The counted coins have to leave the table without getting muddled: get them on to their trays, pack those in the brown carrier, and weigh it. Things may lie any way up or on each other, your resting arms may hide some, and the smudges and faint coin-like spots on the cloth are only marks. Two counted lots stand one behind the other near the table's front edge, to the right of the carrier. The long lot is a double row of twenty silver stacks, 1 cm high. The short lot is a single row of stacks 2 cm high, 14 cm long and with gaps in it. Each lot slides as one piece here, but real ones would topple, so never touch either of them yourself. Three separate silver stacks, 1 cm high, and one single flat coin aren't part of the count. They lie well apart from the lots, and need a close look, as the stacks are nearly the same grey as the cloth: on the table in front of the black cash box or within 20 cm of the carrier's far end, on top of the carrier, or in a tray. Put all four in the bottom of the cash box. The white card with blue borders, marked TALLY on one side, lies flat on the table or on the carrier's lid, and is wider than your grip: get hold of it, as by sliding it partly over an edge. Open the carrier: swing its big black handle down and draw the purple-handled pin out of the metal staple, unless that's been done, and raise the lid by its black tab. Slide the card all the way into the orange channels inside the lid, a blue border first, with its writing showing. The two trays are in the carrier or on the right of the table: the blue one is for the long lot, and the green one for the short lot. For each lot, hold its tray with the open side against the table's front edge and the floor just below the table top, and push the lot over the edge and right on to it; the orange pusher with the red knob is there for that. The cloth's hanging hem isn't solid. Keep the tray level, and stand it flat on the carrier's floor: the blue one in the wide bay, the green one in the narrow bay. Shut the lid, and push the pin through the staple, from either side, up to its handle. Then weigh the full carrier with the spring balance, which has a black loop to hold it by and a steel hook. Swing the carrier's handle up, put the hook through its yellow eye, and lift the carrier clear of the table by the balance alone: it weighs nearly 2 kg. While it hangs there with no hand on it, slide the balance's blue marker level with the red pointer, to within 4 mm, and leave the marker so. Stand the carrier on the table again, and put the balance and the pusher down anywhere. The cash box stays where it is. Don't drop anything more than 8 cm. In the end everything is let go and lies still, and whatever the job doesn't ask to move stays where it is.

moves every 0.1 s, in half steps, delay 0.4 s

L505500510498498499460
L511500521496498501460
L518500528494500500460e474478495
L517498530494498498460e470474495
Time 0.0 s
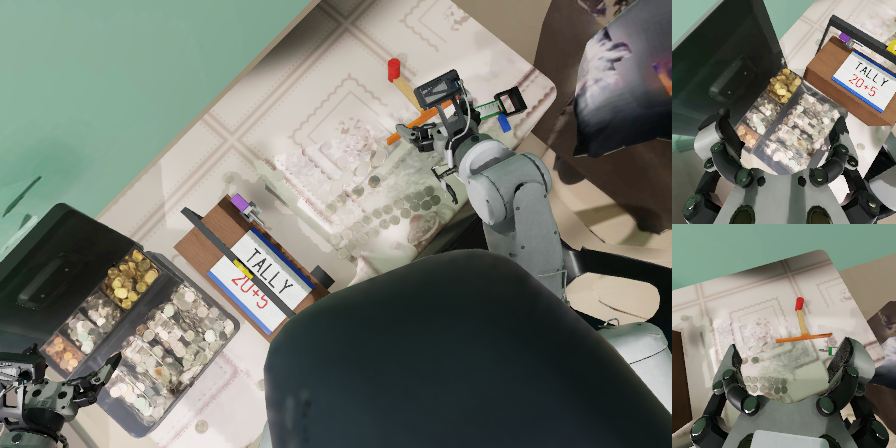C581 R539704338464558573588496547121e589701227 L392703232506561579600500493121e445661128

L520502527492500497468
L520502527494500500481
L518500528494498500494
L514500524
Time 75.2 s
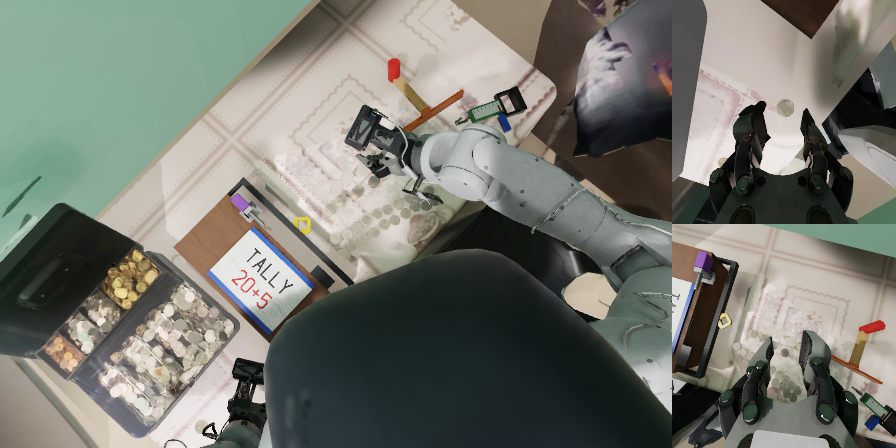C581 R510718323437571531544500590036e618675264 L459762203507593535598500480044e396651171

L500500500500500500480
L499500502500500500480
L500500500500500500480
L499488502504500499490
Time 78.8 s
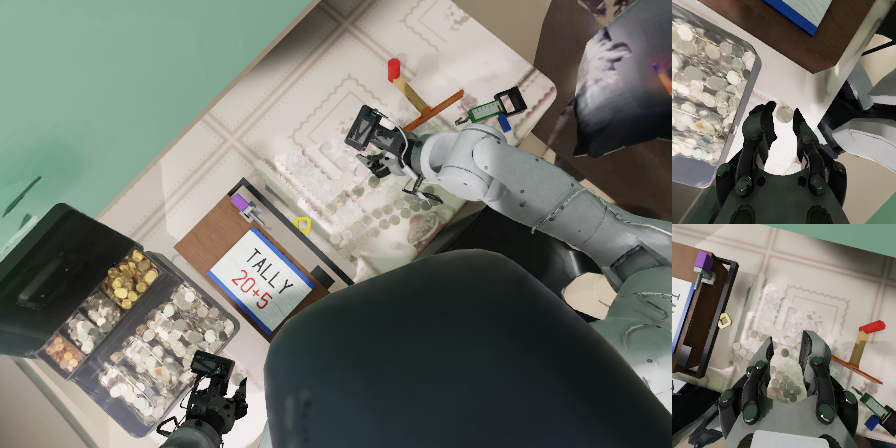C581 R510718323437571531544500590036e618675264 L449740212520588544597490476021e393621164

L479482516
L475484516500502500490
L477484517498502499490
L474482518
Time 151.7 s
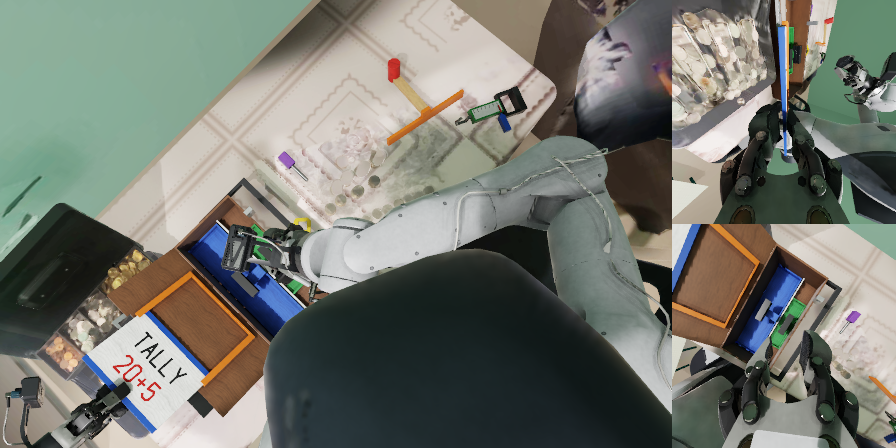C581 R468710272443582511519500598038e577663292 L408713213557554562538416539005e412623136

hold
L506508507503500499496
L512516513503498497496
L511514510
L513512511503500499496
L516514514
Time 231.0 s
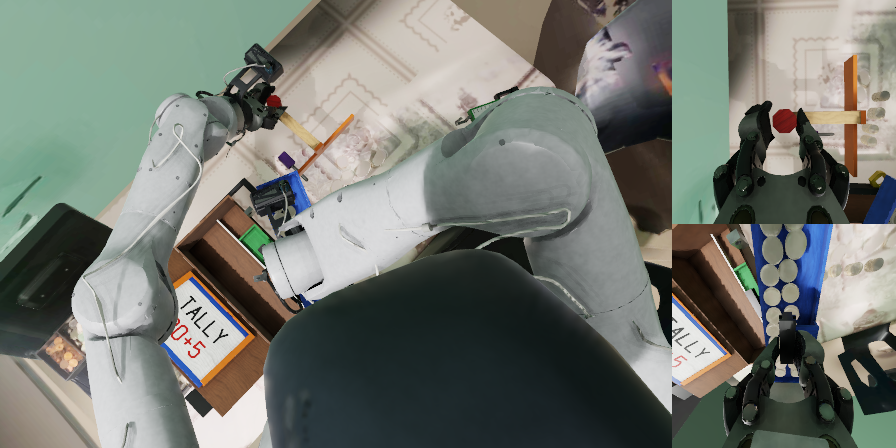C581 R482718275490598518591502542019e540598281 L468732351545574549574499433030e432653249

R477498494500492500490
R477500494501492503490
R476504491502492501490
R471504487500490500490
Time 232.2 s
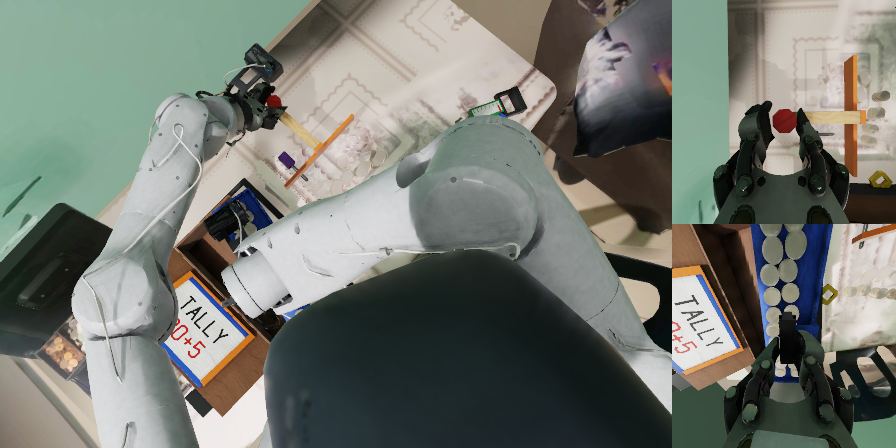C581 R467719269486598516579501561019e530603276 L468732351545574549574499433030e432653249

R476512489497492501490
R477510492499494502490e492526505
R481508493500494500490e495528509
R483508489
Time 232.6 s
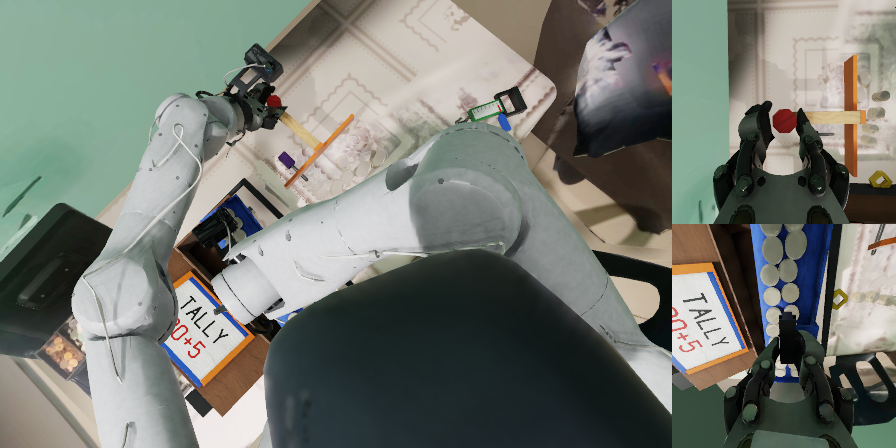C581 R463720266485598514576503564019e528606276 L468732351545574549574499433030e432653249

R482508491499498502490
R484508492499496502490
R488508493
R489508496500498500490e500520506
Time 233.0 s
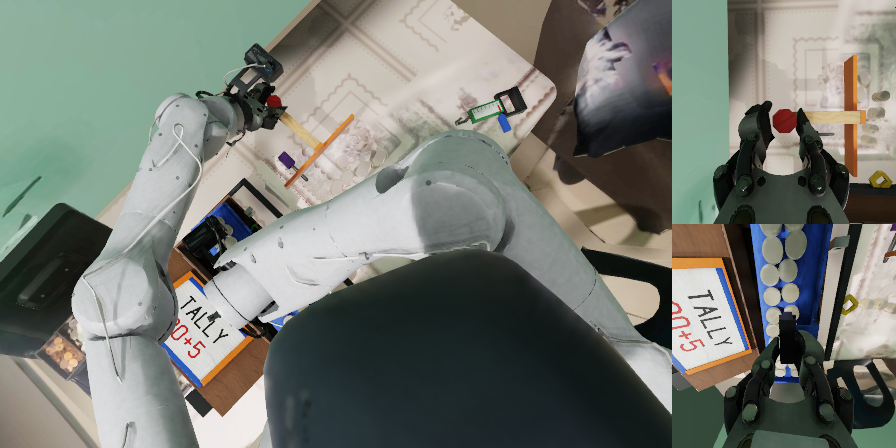C581 R459723264484598513573503568019e526610276 L468732351545574549574499433030e432653249

R489506496e501522509
R489504494497498501490
R491504497
R492504499
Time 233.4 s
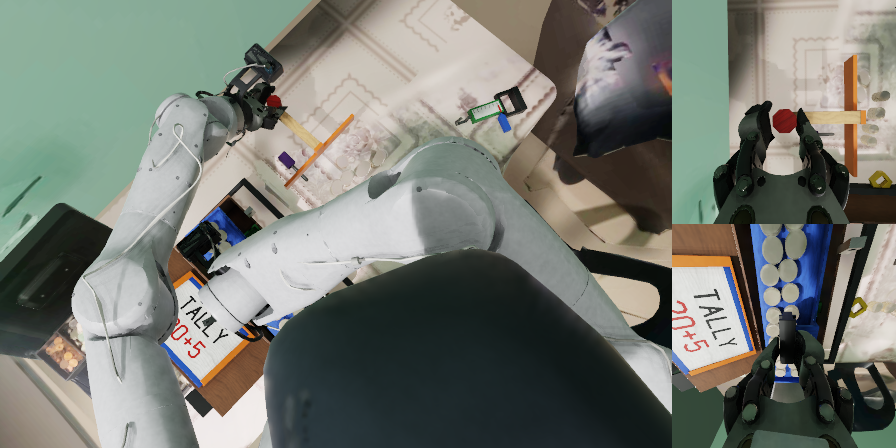C581 R456724262483598512571504570019e524612275 L468732351545574549574499433030e432653249

R492506497500498500490
R490506498
R490504498e502518507
R491504497499498502490e503520510
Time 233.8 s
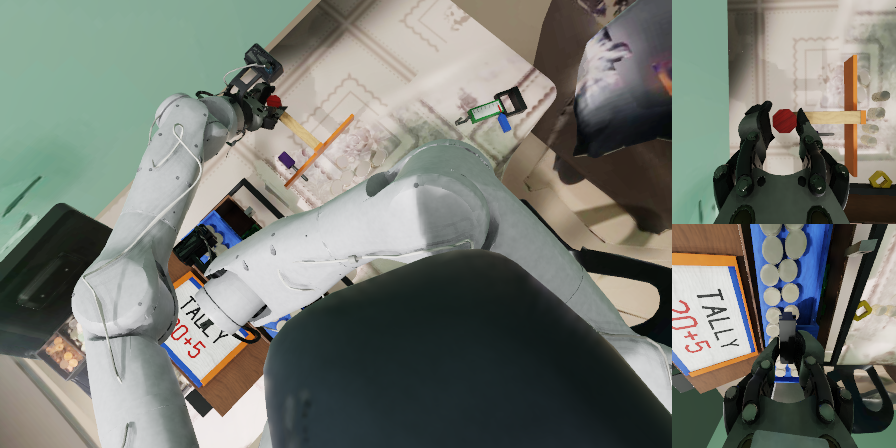C581 R455725261483598511570504571019e524615276 L468732351545574549574499433030e432653249

R491504495
R491504497
R490504498499498502490
R492504497
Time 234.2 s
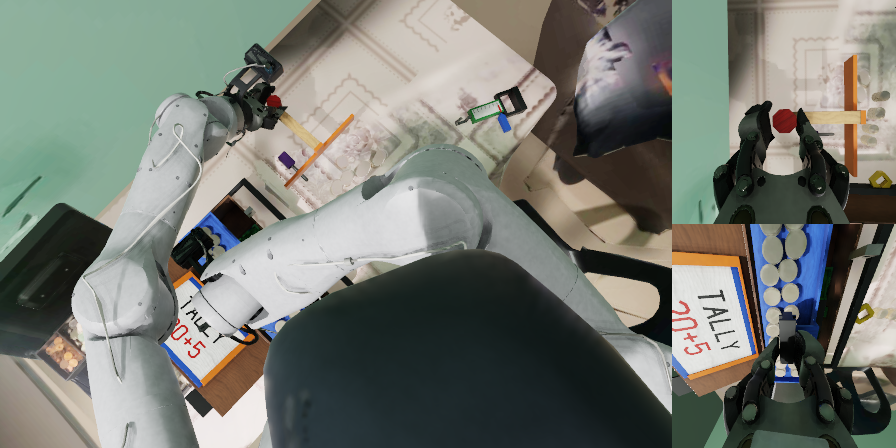C581 R453726260482598511569504573019e523617275 L468732351545574549574499433030e432653249

hold
hold
hold
hold
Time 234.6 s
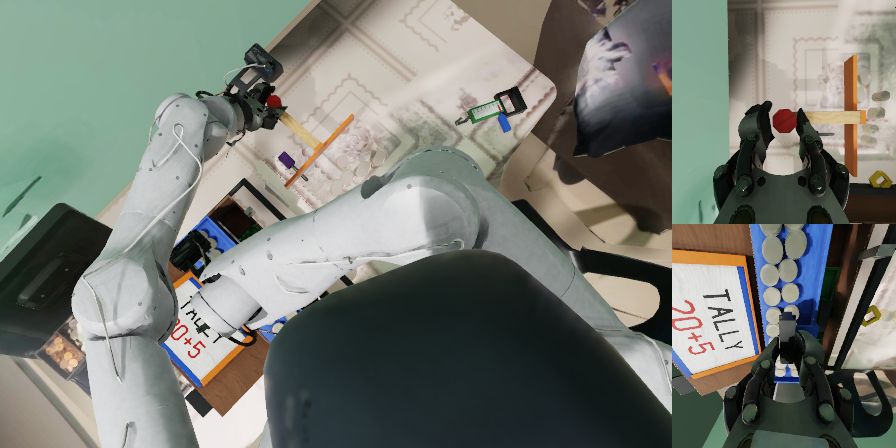C581 R452727259481598510568506574019e523619275 L468732351545574549574499433030e432653249

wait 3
R500520500
R500540500503500499490
R501552498
R501552496
R500552494
R498548493
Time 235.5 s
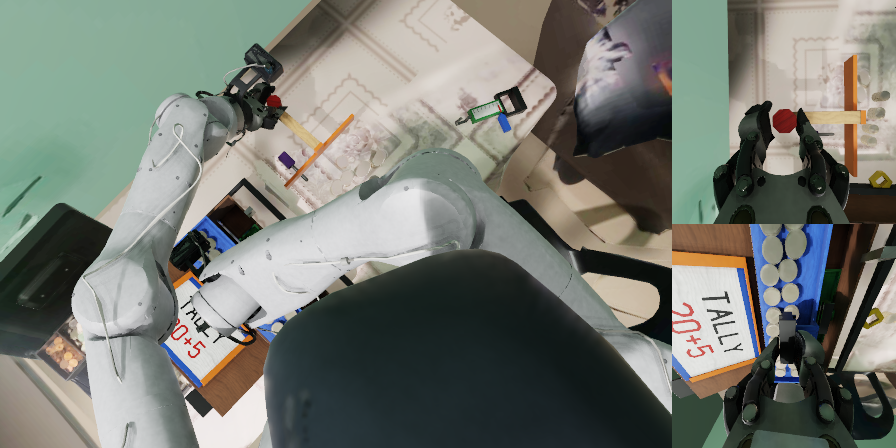C581 R451729260481598510567505574019e522621275 L468732351545574549574499433030e432653249

R498530493
R500526494
R501526498
R501522496
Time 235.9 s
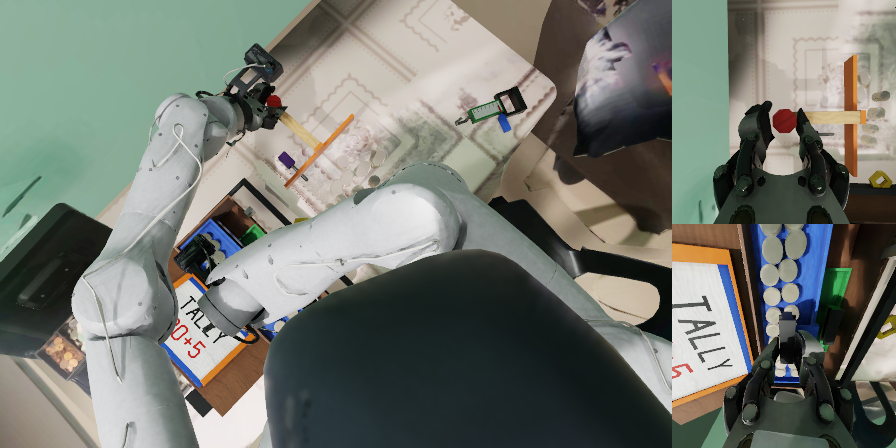C581 R451739259481598511567504574019e521630275 L468732351545574549574499433030e432653249

R501518496
R500516500
R503518499
R503510499
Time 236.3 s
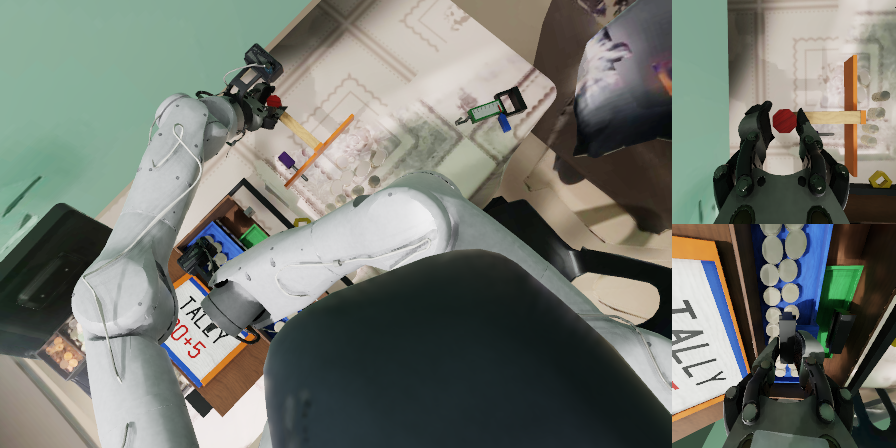C581 R451745259481598511567504574019e521636275 L468732351545574549574499433030e432653249

R501510498
R500512500e508520503
R502516501e508524503
R503514499
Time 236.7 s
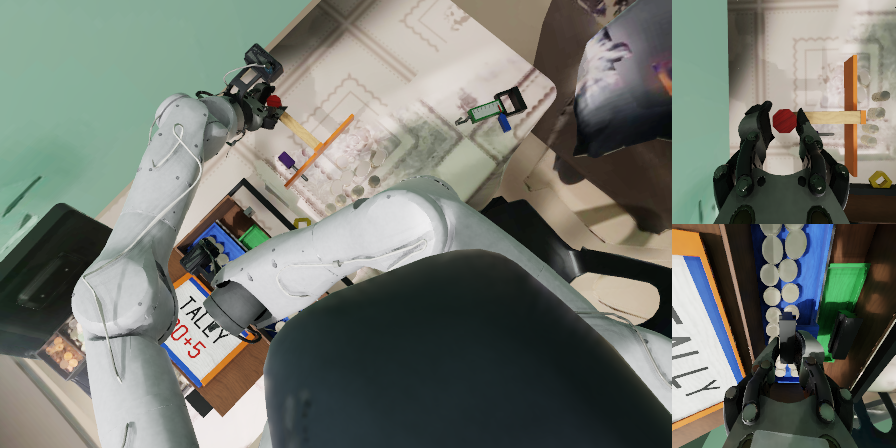C581 R451748259482598511568504574019e521639274 L468732351545574549574499433030e432653249

R501506498
hold
hold
hold
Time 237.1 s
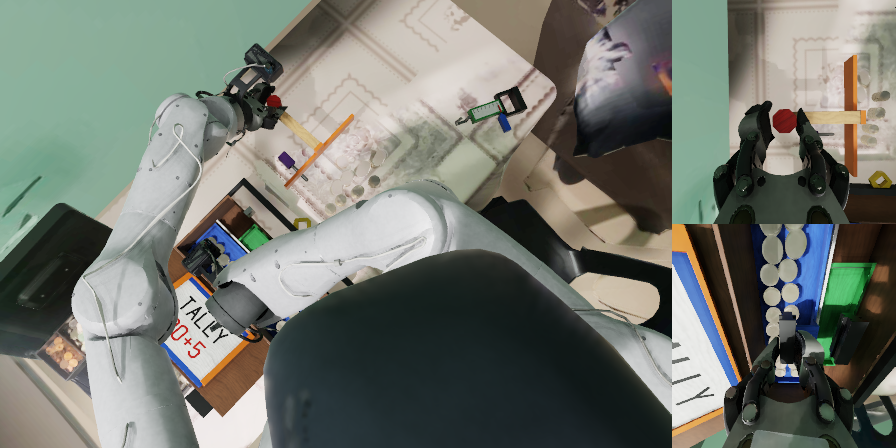C581 R451750259482598511567504574019e522642274 L468732351545574549574499433030e432653249

R502502501500500500518
R502502501500500500518
R502502501500502500515
hold
R504502499
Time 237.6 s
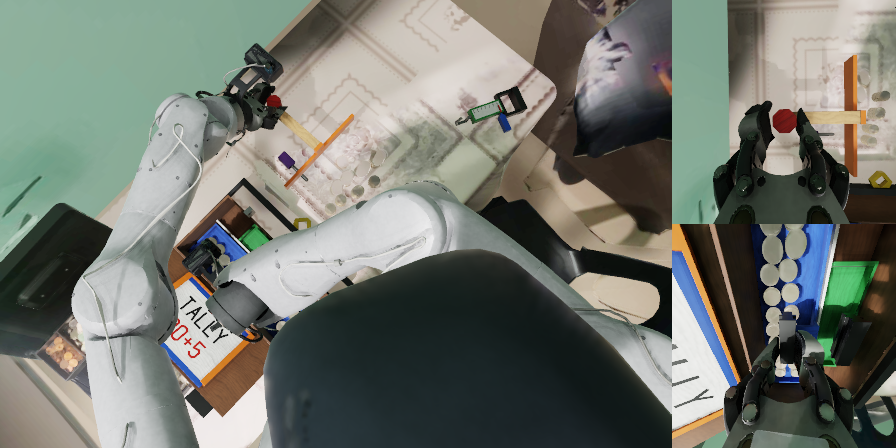C581 R451751259482598511567504574020e522643274 L468732351545574549574499433030e432653249

R504502499
R504502499
R503502499
R503502499
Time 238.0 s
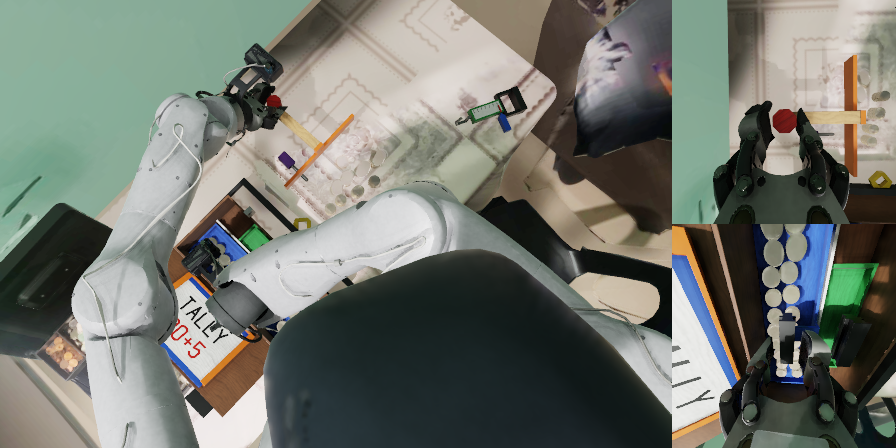C581 R450751259481598511568505573035e522642275 L468732351545574549574499433030e432653249

R505502498
R505502498
R505462498
R504422499
R516430525499500497492
R535464545498500493492
R540484549501502492494
R532492540500500494500
R529500532
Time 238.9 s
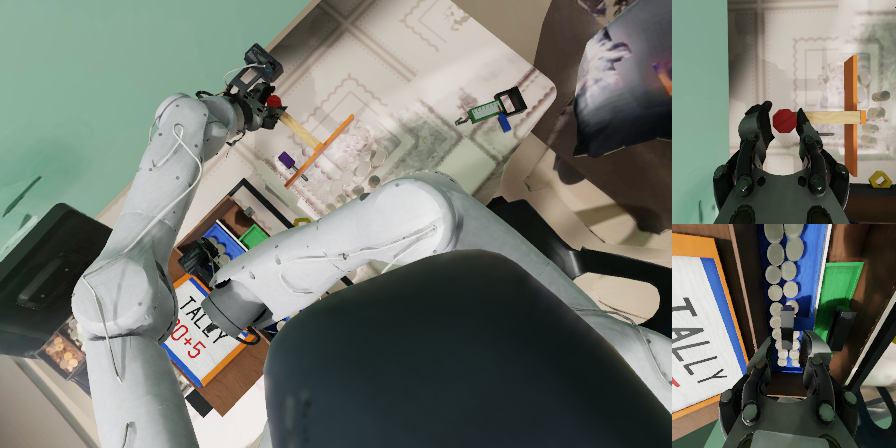C581 R451742259482598511568505573034e524638277 L468732351545574549574499433030e432653249

R526502529501502496500
R522502521
R518502515499500496500
R516502514e500486500
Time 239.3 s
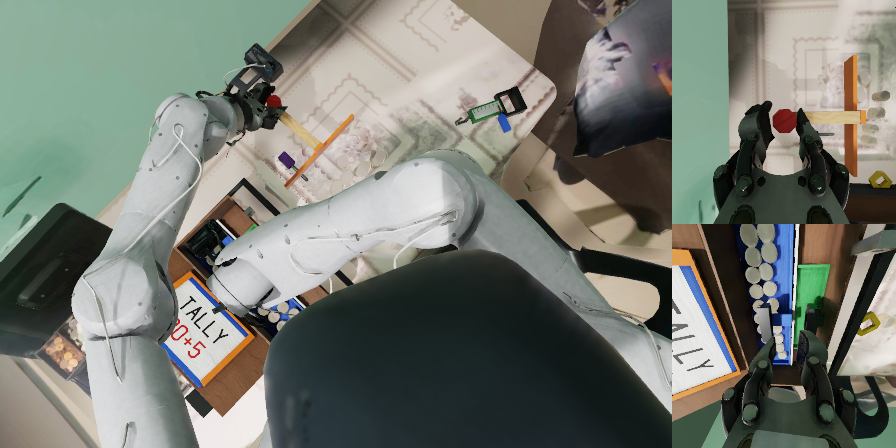C581 R457738266486599510568503573028e527632281 L468732351545574549574499433030e432653249

R512500515
R512500515501500496500
R512502509
R509502510
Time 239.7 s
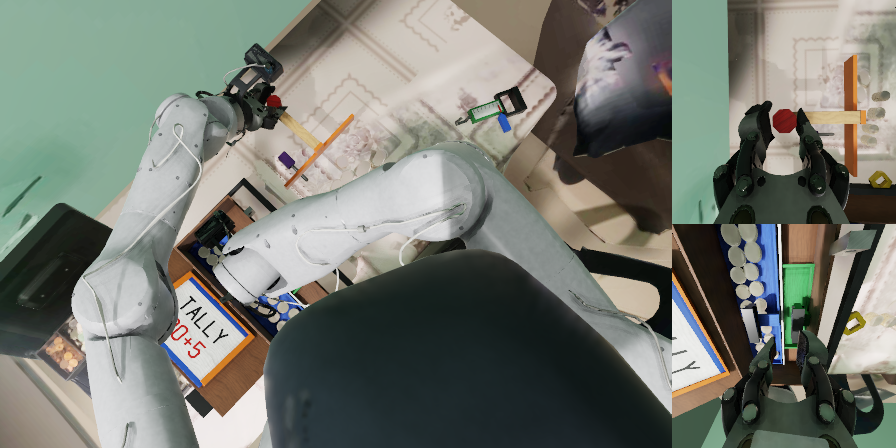C581 R461739270488599510569501572028e529630283 L468732351545574549574499433030e432653249

R507502505
R505500504
R504500501
hold
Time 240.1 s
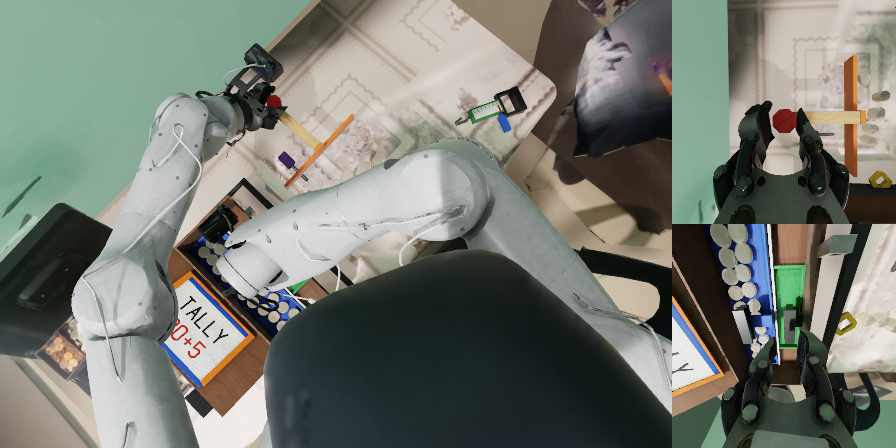C581 R463739273489599510569500572028e530629283 L468732351545574549574499433030e432653249

hold
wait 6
R502518501
R502530501
R503534499498498499500
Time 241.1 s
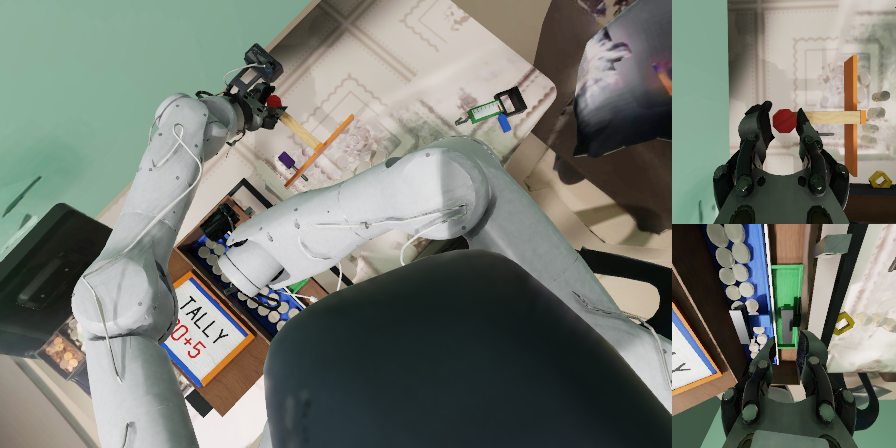C581 R463739273490599510569500572028e530629283 L468732351545574549574499433030e432653249

R499528496
R499524496
R498520495
R498516495
R499516497
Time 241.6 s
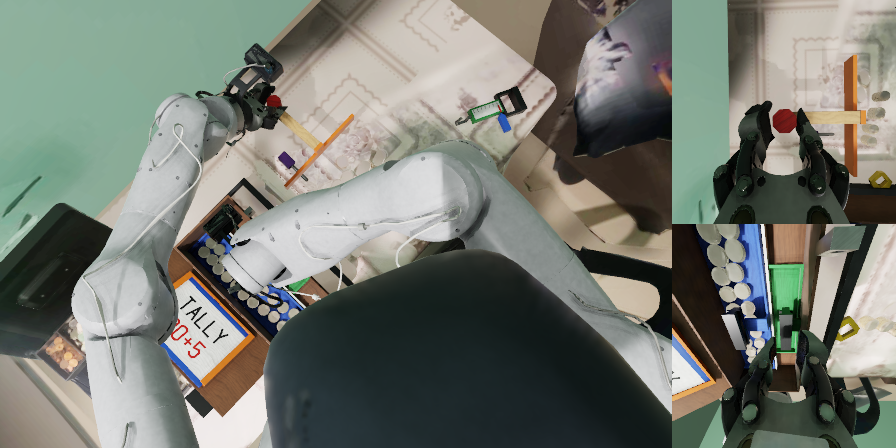C581 R464744274490599510568500573028e529631283 L468732351545574549574499433030e432653249

R499516497
R499516497
R499510497501500498473e504518501
R500506500503500499473e504514501
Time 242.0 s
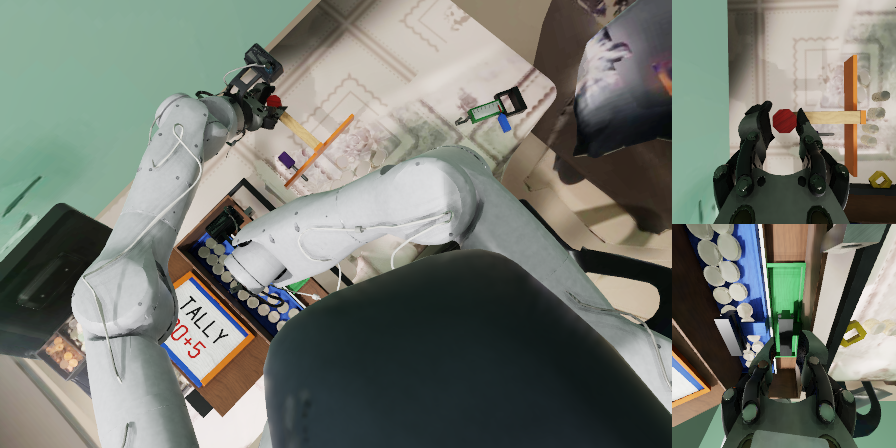C581 R464747274490599509568500573028e529634282 L468732351545574549574499433030e432653249

R499502497499502502483
R499502496497500501483
R499502496498500499483
R499502496
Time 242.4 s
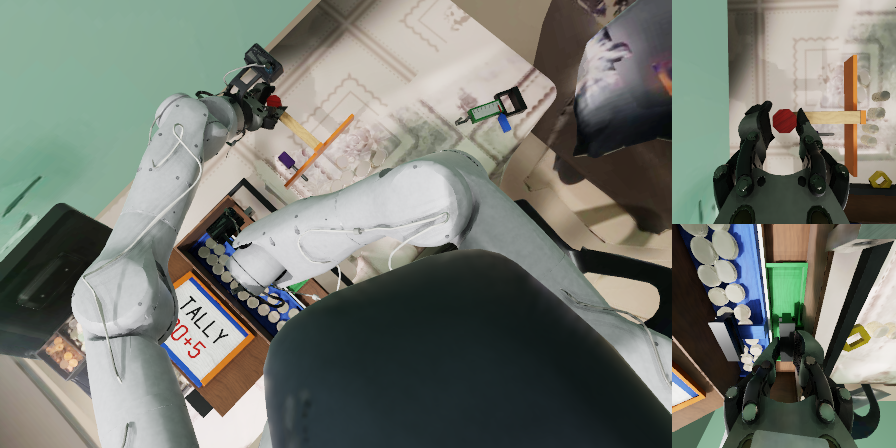C581 R464749274490599510568499573018e529636282 L468732351545574549574499433030e432653249

hold
hold
hold
hold
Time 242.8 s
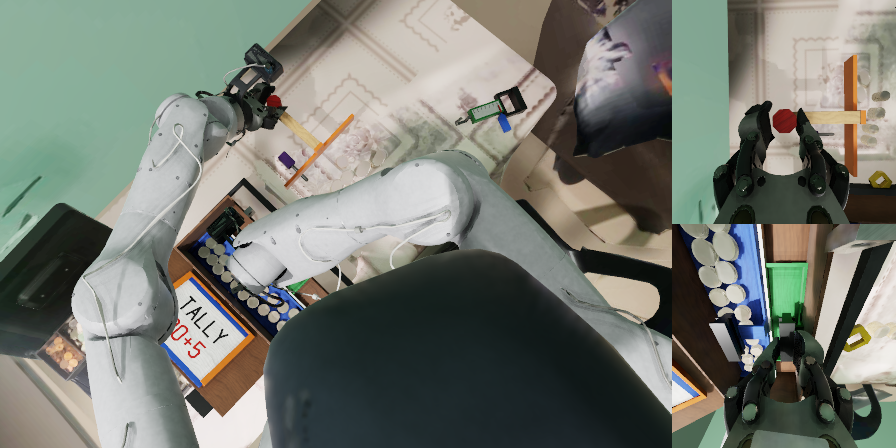C581 R464749274490599510568500573018e529636282 L468732351545574549574499433030e432653249

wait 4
R501468498
R501436498
R496416505
R495414507
R498414506
R497412508
R497446508
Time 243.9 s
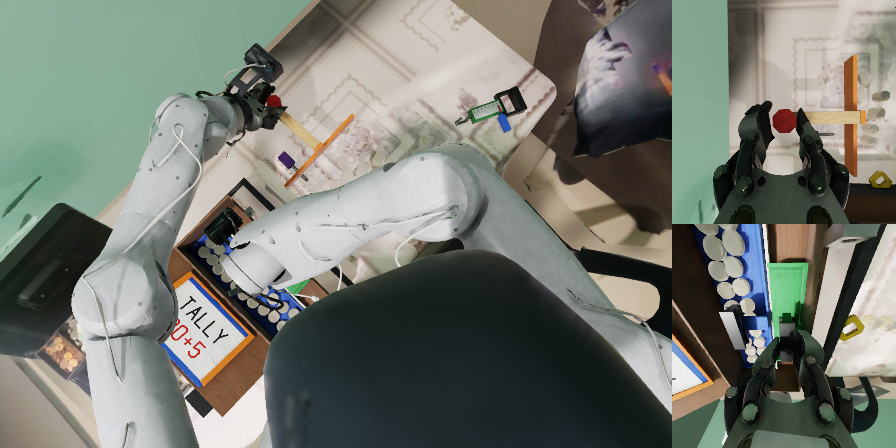C581 R464742272491599509568500573018e530632283 L468732351545574549574499433030e432653249

R495478507e501476496
R501496503e498488495
R499496504
R499496502
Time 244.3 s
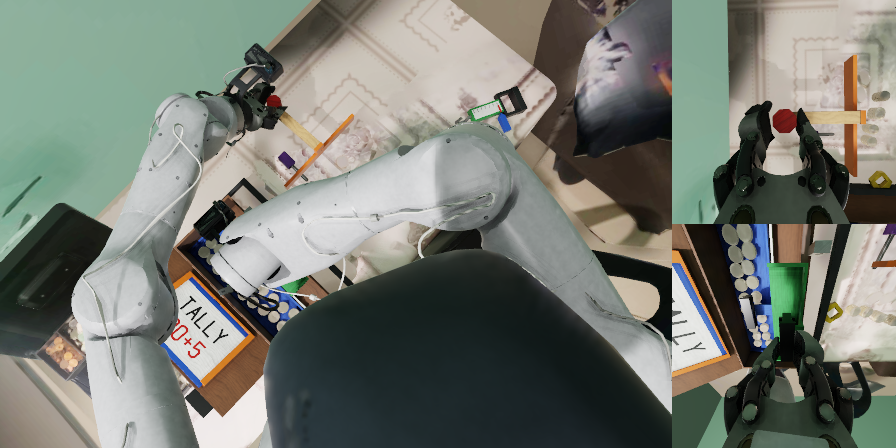C581 R464727273491599509568500573018e533621285 L468732351545574549574499433030e432653249

hold
hold
R497498501
R497498501
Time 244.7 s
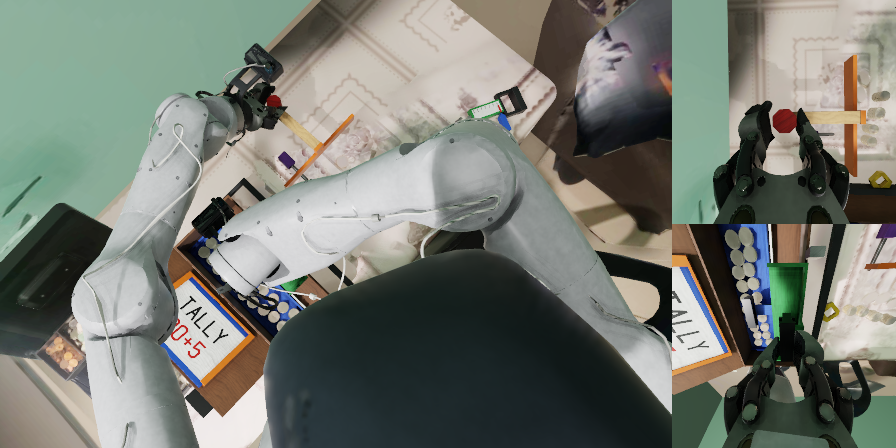C581 R464726273490599509568500573018e534619285 L468732351545574549574499433030e432653249

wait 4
R526486512502512501490
R553476519502524501490
R562474523500528500490
R563478521499530502490e551468523
R568482518497532501490e549464518
R562486523503524499490
R563494521501526498490
R568500512498532499490e545478512
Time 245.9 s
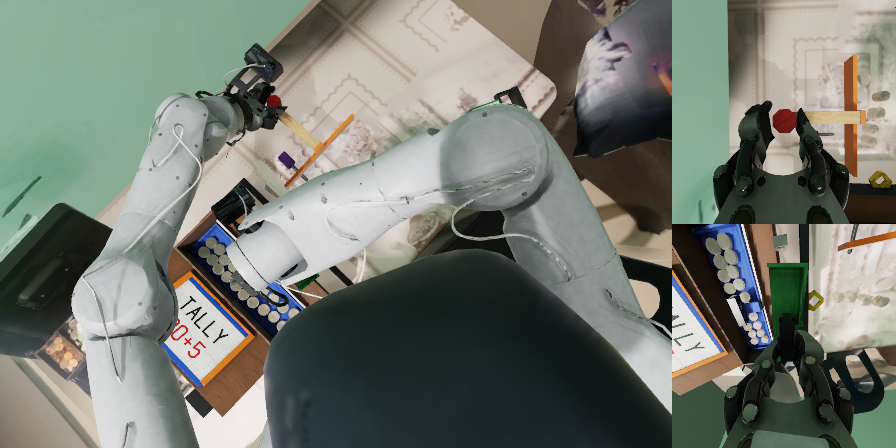C581 R473722276492599512579500561018e541617290 L468732351545574549574499433030e432653249

R557502508498526499490e526464499
R558502515503524499490
R567504516502530501490
R559506509500524500490e520462492
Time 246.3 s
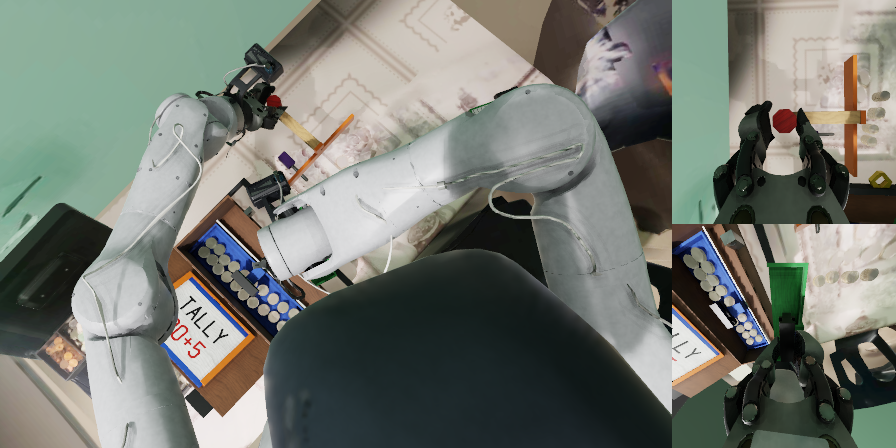C581 R485720279494599513590500544018e550613293 L468732351545574549574499433030e432653249

R559504509500526500490e509454486
R568502517503530497490
R559504513501524498490
R557508508500526500490
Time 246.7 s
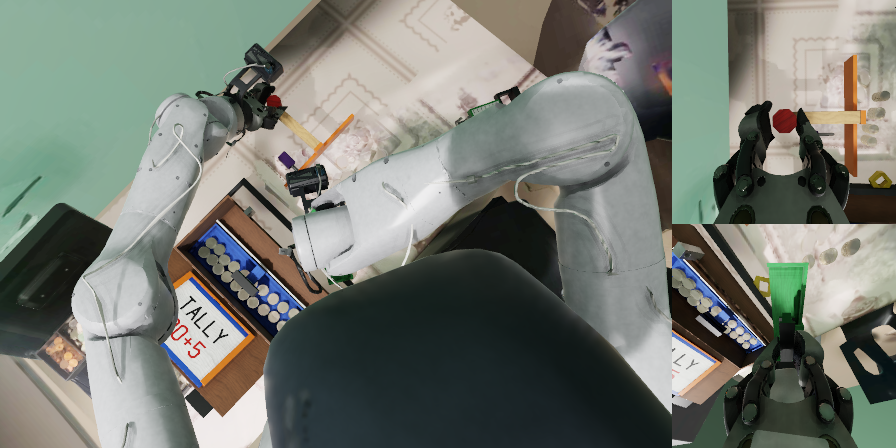C581 R497721281496599514597500525018e556608293 L468732351545574549574499433030e432653249

R566512505500532500490e528486500
R554510503499524497490e520486499
R554514503501524498490
R562520499500534500490
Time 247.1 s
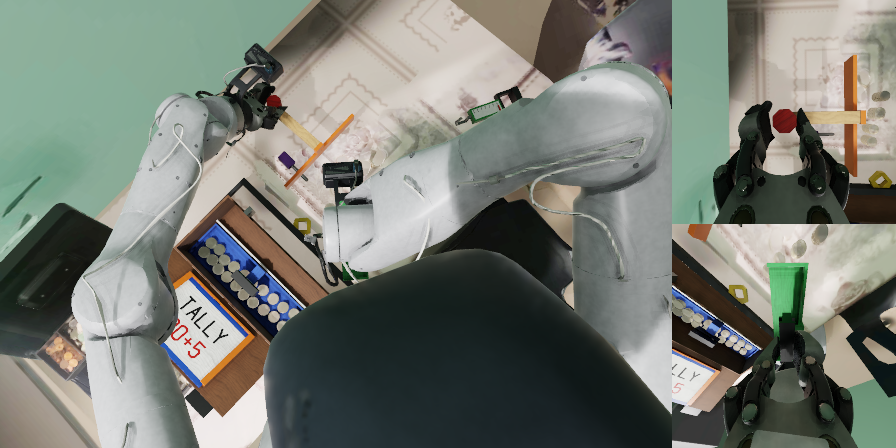C581 R508722283499599515600500507018e560603292 L468732351545574549574499433030e432653249

R556518493498526499490
R551522489498524499490
R559530485498532499490
R552526485496526499490
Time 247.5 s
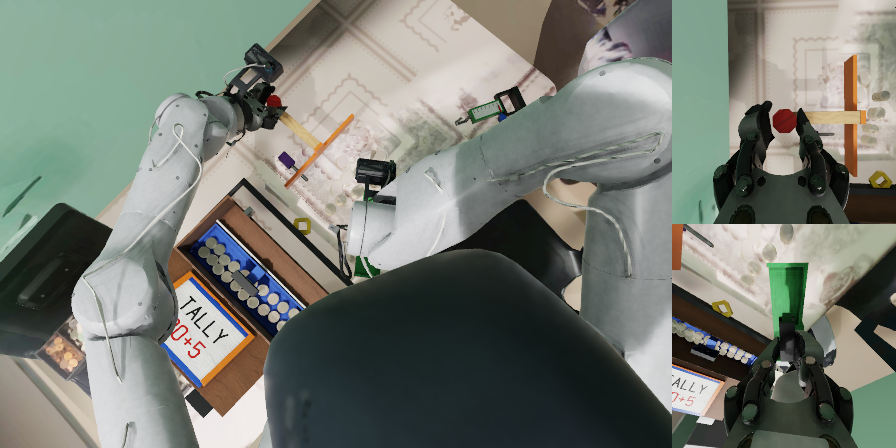C581 R518724284502599515599500486018e565602293 L468732351545574549574499433030e432653249

R551526483498524499490
R556532480500530500490
R556530476496526499490
R553530471496522499490
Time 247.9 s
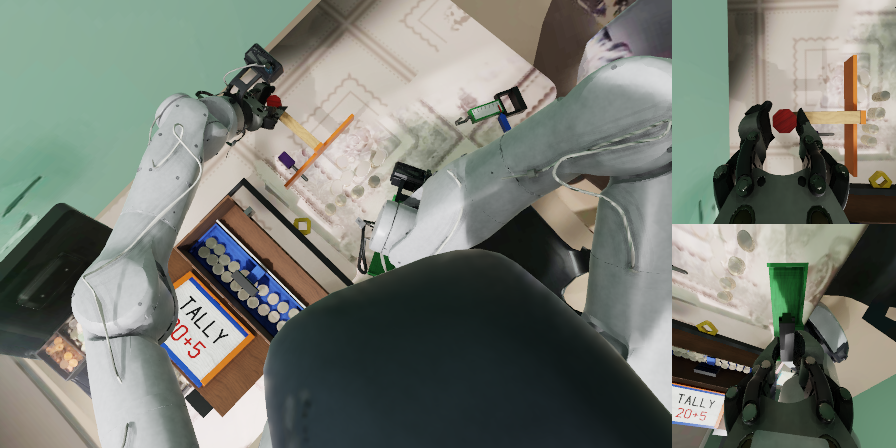C581 R529729282505599514594500467018e570604295 L468732351545574549574499433030e432653249

R557532467498522499490
R565536458496524499490
R545524470496516499490
R538528471498512499490
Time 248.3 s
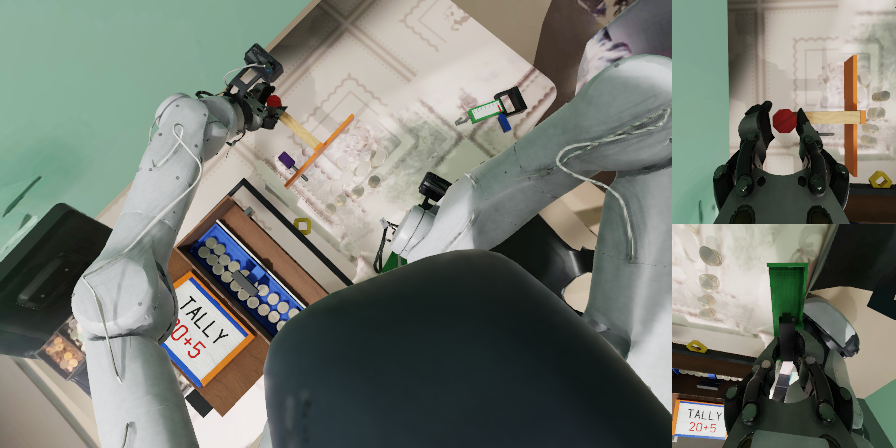C581 R538734279507599514587501451018e575609296 L468732351545574549574499433030e432653249

R532532476500512500490
R538534467497510497490
R529528474498508499490
R519518483
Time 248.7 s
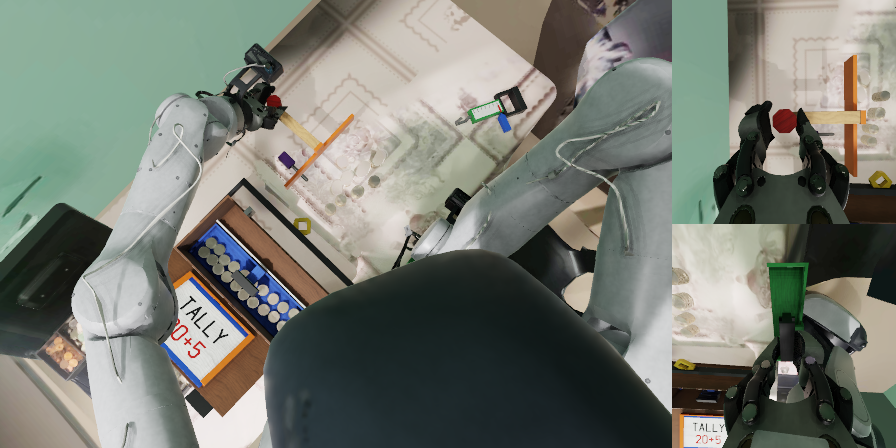C581 R548739274509599512579500439018e579614298 L468732351545574549574499433030e432653249

R509518493
R501520498
R499522497
R499518496
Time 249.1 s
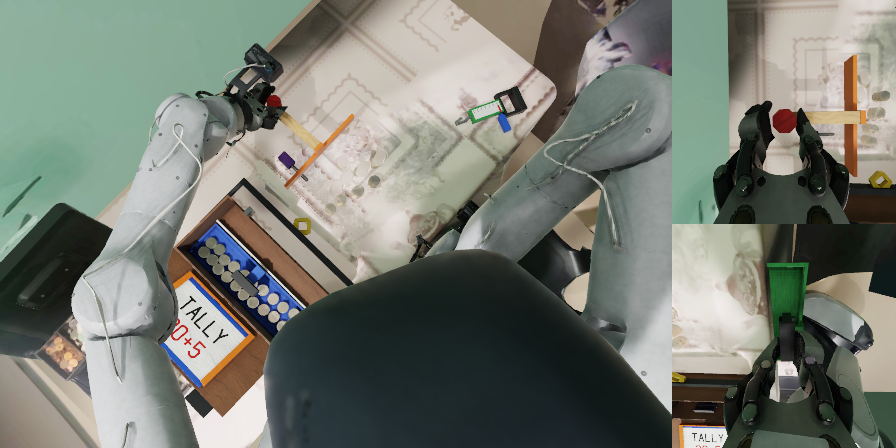C581 R553745270510599511575500434018e580620299 L468732351545574549574499433030e432653249

R499516497
R500516500
R500516500
R501514498
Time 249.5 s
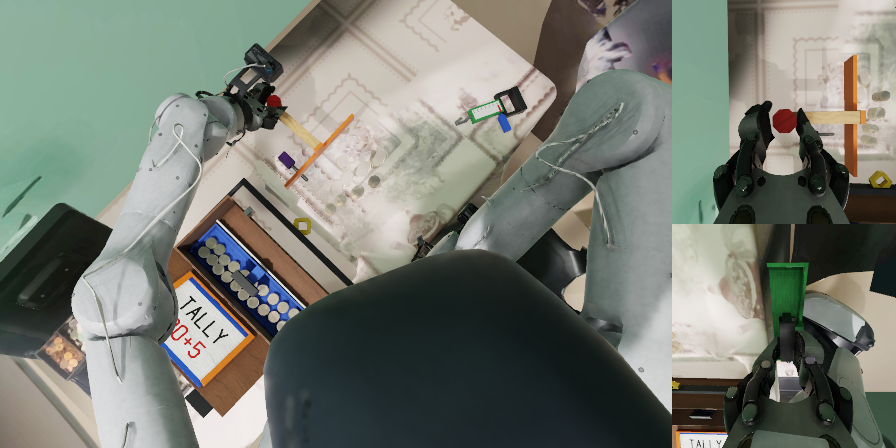C581 R553748270510599511575500434018e579623299 L468732351545574549574499433030e432653249

R499508496
R499504496
hold
hold
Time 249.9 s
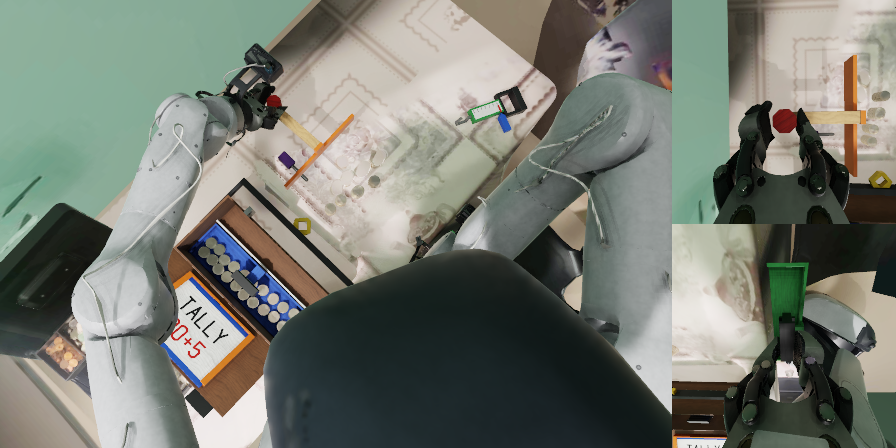C581 R553751270510599511575500434018e578625299 L468732351545574549574499433030e432653249

hold
L510504495500504500490
L521508490500508500490
L529512489500510500490
L529514489500510500490
L529514489500508500490
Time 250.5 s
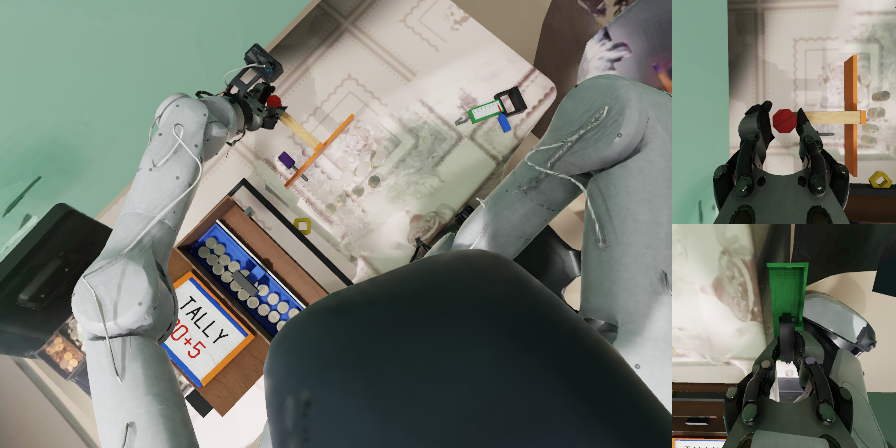C581 R553752269510599511575500434018e578626300 L468732351545574549574500433030e432653249

L528514489500508500490
L530512488498510499490
L525510490498508499490
L522510493500506500490
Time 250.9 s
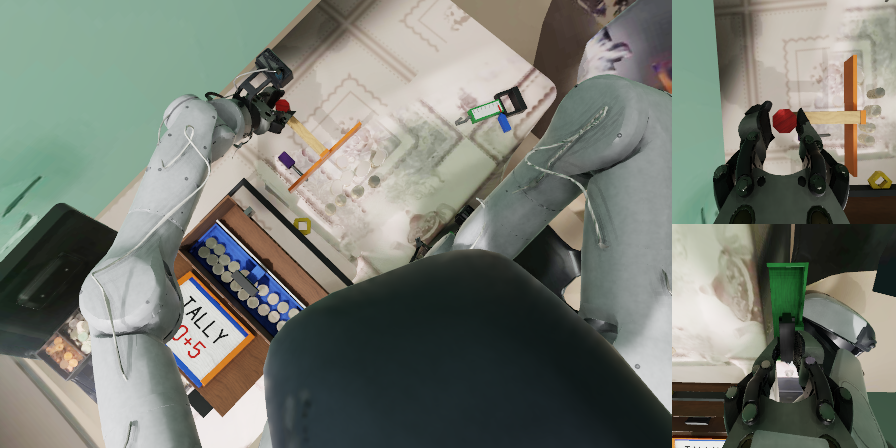C581 R553752269510599511575500434018e578626300 L473734350548574547570500428030e434653249

L520510492500506500490
L521510490500506500490
L518508492500506500490
L517508494498506499490
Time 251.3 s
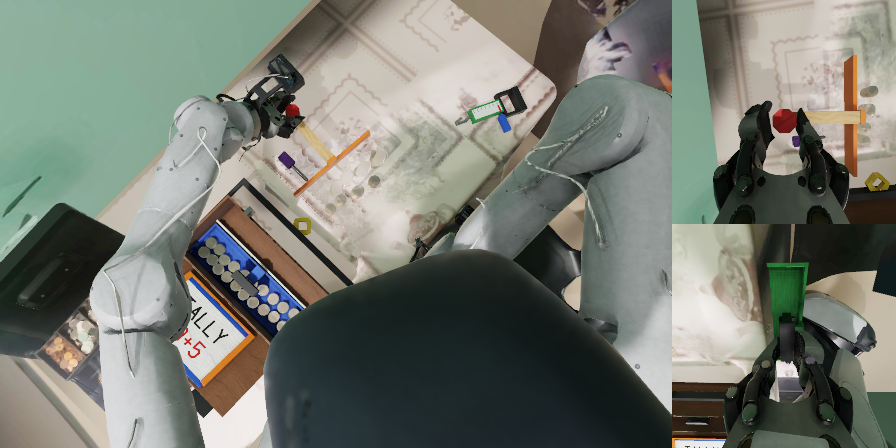C581 R553752269510599511575500434018e578626300 L477736348551574543566499425030e436654250

L517506494
L514506497500504500490
L513508494
L510506495500504500490
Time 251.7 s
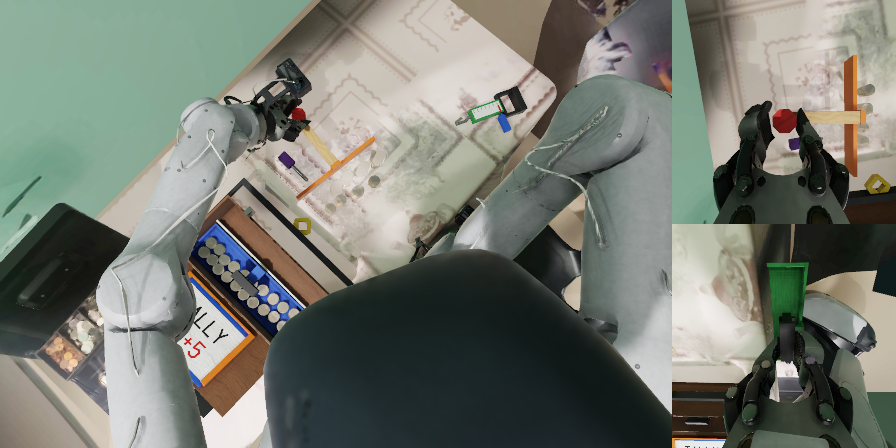C581 R553752269510599511575500434018e578626300 L481737346553574541562499422030e438655250

L510506495
L512506496500504500490
L510506495
L510504495500504500490
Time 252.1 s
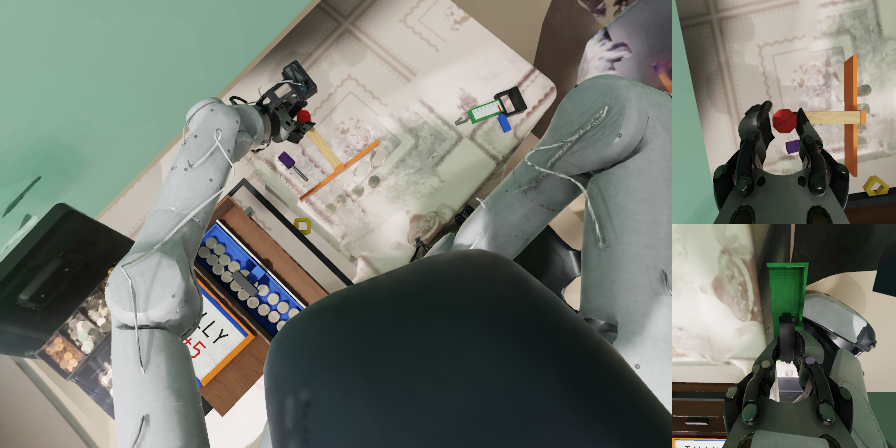C581 R553752269510599511575500434018e578626300 L483738346554574540560499420030e440656251

L510504495
L513506494498504499490
L513506494
L512506496
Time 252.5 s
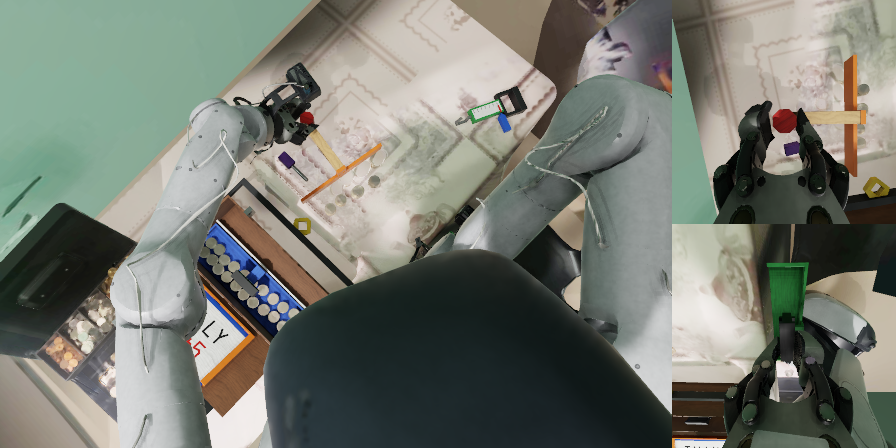C581 R553752269510599511575500434018e578626300 L485739345555574539559499419030e441656251

L510506497500504500490
L510504495
L504502499
hold
